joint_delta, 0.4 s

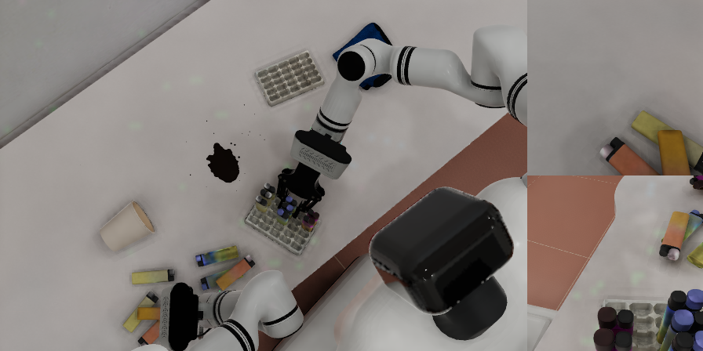R joints 38 106 -125 -47 95 64 -102, 262 -35 21, -16 63 -76, 97 25 0, 26. L joints -40 -105 172 92 -12 -93 -146, 275 264 25, 41 42 -81, 71 -70 0, 22. Camera 117 178 1203, 18 -18 -97, -70 -71 0

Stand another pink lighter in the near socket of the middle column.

R500500500500500500500501 L513518450613511422508478
